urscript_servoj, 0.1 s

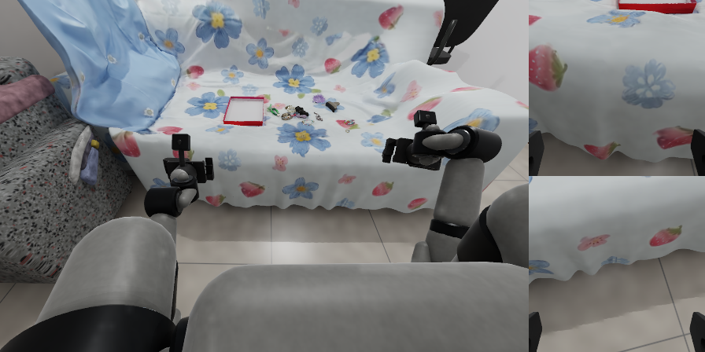R joints 3 14 29 -135 39 89 19, 516 -357 220, 67 -18 -72, -26 -96 0, 89. L joints 23 19 14 -141 17 46 -2, 540 272 181, 93 1 -37, 1 -100 0, 89. Torso joints 302. Base. Camera 60 62 617, 69 -1 -72, -1 -100 1
servoj([0.0462, 0.2385, 0.4994, -2.3575, 0.6746, 1.5599, 0.3385]) # right
rq_move(2) # right
servoj([0.4012, 0.3259, 0.2434, -2.4540, 0.2967, 0.8108, -0.0399]) # left
rq_move(3) # left
set_torso([0.302])
set_base([0.000, 0.000, 0.0000])

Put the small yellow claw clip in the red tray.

rq_move(3) # right
set_base([0.010, 0.002, 0.0055])
